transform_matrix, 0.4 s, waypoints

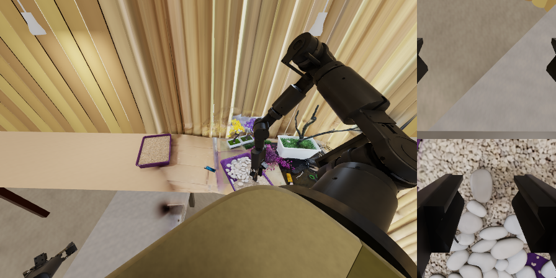R 322 -532 91, -21 -3 -98, -13 99 0, 35. L 593 425 8, 73 4 -69, 3 -100 -2, 77. Base. Head -34 41. Camera 103 -34 795, 61 -43 -67, -58 -82 0
right matrix: -0.970 -0.129 -0.207 0.322 -0.125 0.992 -0.030 -0.532 0.209 -0.004 -0.978 0.091; gripper: 0.035
left matrix: 0.686 0.029 0.727 0.593 0.003 -0.999 0.037 0.425 0.728 -0.024 -0.685 0.008; gripper: 0.077
base: 0.000 0.000 0.000
head: -0.601 0.723

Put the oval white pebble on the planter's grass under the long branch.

right matrix: -0.973 -0.128 -0.191 0.323 -0.125 0.992 -0.027 -0.536 0.192 -0.003 -0.981 0.086; gripper: 0.036
left matrix: 0.685 0.029 0.728 0.593 0.003 -0.999 0.037 0.426 0.729 -0.023 -0.684 0.008
base: 0.000 0.000 -0.001
head: -0.596 0.722
